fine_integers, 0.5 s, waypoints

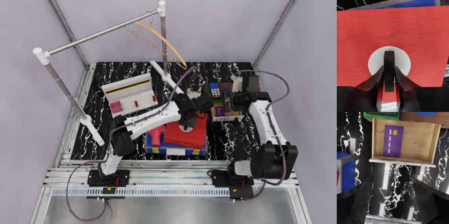R 311 -305 158, 52 9 -85, 15 -99 -1, 67. L 220 -75 165, 41 -11 -91, -23 -97 1, 14. Camera -171 12 947, 50 0 -86, 0 -100 0
31126,-30548,15839,-29653,-2208,-8381,6722,21992,-7529,16465,29905,-3491,6554,1450

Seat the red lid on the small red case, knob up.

31116,-30543,15847,-29652,-2227,-8383,6808,21954,-7463,19799,30031,-3441,6650,0
